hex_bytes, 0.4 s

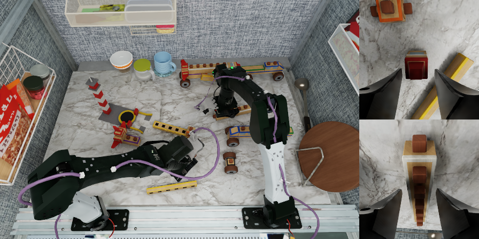R 209 829 566, 0 100 0, -26 0 97, 53. L -14 808 292, 41 84 34, 63 0 -77, 49. Camera 859, -2 84 54, 100 2 0

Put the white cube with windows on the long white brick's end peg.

8008008008008008005D17FD8018018008028006B0
